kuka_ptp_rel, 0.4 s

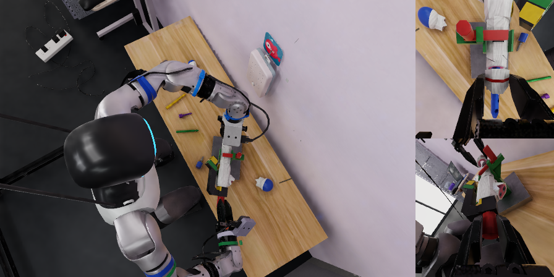R joints -15 -51 38 30 62 6 71, 213 -118 113, 18 96 -23, 66 -29 -69, 19. L joints -79 36 -83 31 -18 4 -68, 294 72 138, -16 -29 -94, -91 42 3, 31. Camera 148 -161 1067, 8 26 -96, 95 -30 0

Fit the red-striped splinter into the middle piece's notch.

R: GRIP(0.0)
L: PTP_REL {A1 1.05, A2 -1.35, A3 -0.31, A4 2.25, A5 0.63, A6 -1.34, A7 0.79}
L: GRIP(0.0)
